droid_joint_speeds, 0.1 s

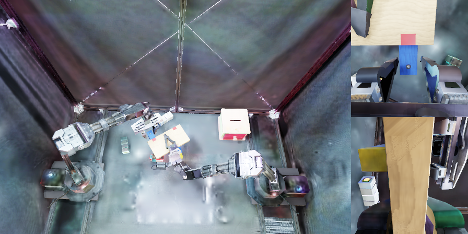R joints -2 32 15 -116 68 53, 203 58 149, 85 52 -1, 0 1 100, 15. L joints 39 12 5 -10 75 -81, 218 137 135, -15 -8 -99, -53 85 2, 39. Camera -226 22 1221, 45 -1 -89, 2 -100 2

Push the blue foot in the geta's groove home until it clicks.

[0.00, 0.00, 0.00, 0.00, 0.00, 0.00, 1.00, 0.25, 0.05, -0.02, -0.35, 0.12, 0.31, 0.36]
